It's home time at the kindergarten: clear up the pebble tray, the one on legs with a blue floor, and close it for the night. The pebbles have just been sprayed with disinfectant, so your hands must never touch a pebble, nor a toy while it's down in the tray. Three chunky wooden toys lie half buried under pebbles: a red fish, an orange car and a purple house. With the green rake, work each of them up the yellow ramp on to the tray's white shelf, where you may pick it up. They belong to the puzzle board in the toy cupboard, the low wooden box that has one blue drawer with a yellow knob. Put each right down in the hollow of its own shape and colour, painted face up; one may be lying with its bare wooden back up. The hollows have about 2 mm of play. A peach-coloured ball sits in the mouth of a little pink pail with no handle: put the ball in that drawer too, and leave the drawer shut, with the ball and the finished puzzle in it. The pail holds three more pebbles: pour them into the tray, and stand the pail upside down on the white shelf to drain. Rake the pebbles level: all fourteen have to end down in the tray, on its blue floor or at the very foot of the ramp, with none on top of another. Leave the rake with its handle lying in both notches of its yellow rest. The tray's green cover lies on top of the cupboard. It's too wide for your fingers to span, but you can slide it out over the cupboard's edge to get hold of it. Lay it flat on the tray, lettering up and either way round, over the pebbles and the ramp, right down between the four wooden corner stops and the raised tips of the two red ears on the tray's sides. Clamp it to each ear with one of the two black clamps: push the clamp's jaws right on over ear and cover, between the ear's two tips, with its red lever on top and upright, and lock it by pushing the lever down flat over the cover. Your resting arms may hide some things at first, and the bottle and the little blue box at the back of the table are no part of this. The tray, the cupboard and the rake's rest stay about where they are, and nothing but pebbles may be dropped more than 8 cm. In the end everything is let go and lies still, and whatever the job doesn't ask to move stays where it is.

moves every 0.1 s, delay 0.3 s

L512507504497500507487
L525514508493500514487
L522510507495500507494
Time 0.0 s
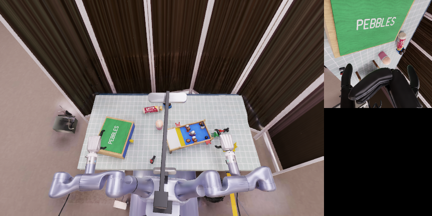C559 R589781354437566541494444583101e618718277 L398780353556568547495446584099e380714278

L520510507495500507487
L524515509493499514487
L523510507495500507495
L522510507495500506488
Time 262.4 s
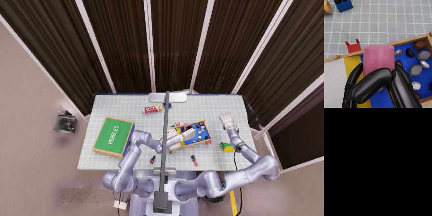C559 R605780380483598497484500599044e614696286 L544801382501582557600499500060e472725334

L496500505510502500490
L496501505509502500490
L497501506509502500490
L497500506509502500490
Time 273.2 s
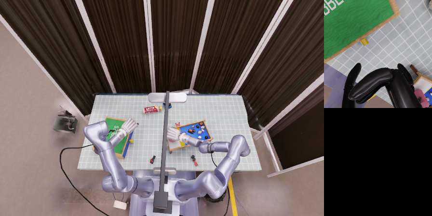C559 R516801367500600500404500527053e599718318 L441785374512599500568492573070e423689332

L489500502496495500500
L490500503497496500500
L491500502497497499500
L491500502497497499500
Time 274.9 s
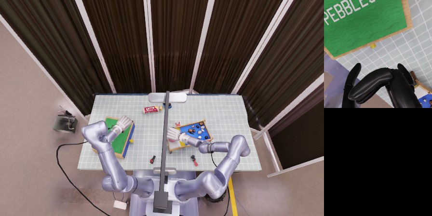C559 R516801367500600500404500527063e599717318 L433785377515598490558500581071e424683329

R500476500 L471509502499494497500
R500470502 L465511501499493498500
R499472503502503500500 L468512500498494497500
R499474503503505499500 L468512501498494496500
R498476501503506500500 L468512500498495497500
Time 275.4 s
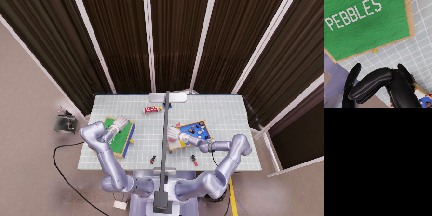C559 R516796367500600499404500527063e599712318 L425787378518598490554499584071e420685329

R505481504502509500500 L468512499498495498496
R512487504501511501500 L467512500498494497500
R515490505501511501500 L468512500498494497500
R521494505499511501500 L468512500498494497500
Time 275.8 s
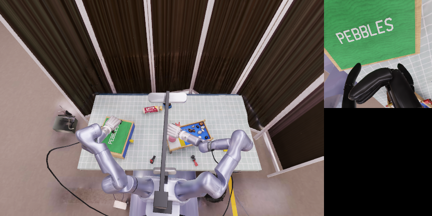C559 R516786368500600503406499534063e596701320 L412791379524597489546498589071e414691329

R528497506498512502500 L467513500498494497500
R531499507497512502500 L469513500499495497500
R533501506496512502500 L470513500499495497500
R535502506497512502500 L469512500498494497500
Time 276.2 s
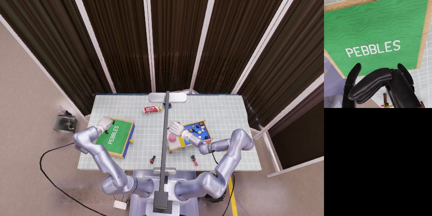C559 R523782369499600503412498548063e595697318 L398795380529595490538498593071e408697327

R536503506497512503500 L469512501498494497500
R536502507496511503500 L469513501498494497500
R537502508496511502500 L469513500498494497500
R534502507497510502500 L471512500498495498500
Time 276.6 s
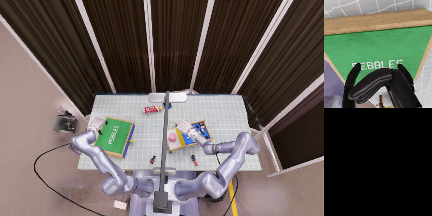C559 R536783371495600498422498563063e600695313 L385799381535593491529499596071e403704325

R522501504498507501500 L482509499499497499500
R518500503498505501500 L494505498
R517501503498505501500 L500502499
R519501504499505500500
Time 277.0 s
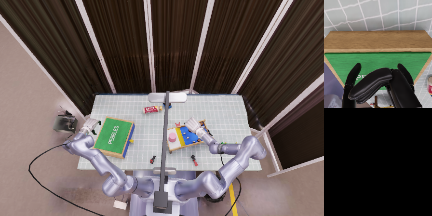C559 R550784374490599494433498574063e604694307 L373803381539592492522500598071e398712323

R514501503498505501500
R511500502498504501500 L502501500
R509499502 L502501500
R508500502499502500500
